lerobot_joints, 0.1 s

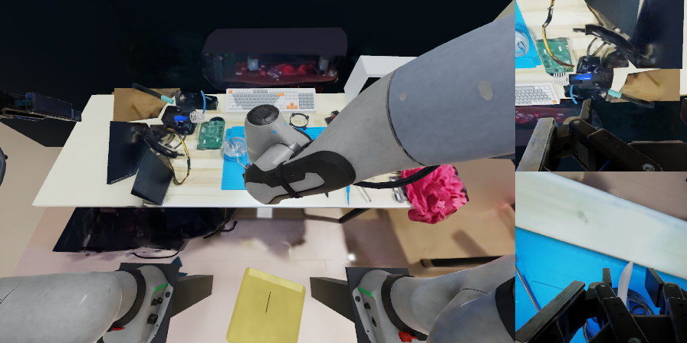R joints 34 16 11 -134 -5 148 30, 348 -3 52, -4 -1 -100, -33 95 0, 39. L joints 4 -64 8 -159 3 126 9, 349 431 399, 49 0 -87, 1 100 1, 88. Camera 73 2 704, 44 2 -90, 2 -100 -2
{"right_j1.pos": 34.2, "right_j2.pos": 15.9, "right_j3.pos": 11.4, "right_j4.pos": -134.2, "right_j5.pos": -4.6, "right_j6.pos": 148.1, "right_j7.pos": 30.2, "right_grip.pos": 45, "left_j1.pos": 4.1, "left_j2.pos": -63.5, "left_j3.pos": 7.6, "left_j4.pos": -159.2, "left_j5.pos": 2.6, "left_j6.pos": 125.9, "left_j7.pos": 9.1, "left_grip.pos": 100}

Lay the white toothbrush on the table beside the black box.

{"right_j1.pos": 34.1, "right_j2.pos": 16.3, "right_j3.pos": 11.3, "right_j4.pos": -134.0, "right_j5.pos": -4.8, "right_j6.pos": 148.2, "right_j7.pos": 30.2, "right_grip.pos": 45, "left_j1.pos": 4.1, "left_j2.pos": -63.5, "left_j3.pos": 7.6, "left_j4.pos": -159.2, "left_j5.pos": 2.6, "left_j6.pos": 125.9, "left_j7.pos": 9.1, "left_grip.pos": 100}
